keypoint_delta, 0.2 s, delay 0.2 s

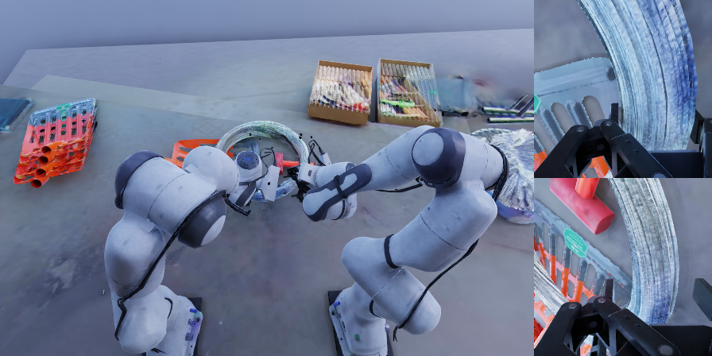R 71 1012 648, -52 76 38, 37 60 -71, 77. L -90 1048 628, -5 97 23, -19 21 -96, 62. Camera 1093, -2 83 56, 100 2 0

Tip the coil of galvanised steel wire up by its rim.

R499502501498496504501502497 L502458508505491520491514445
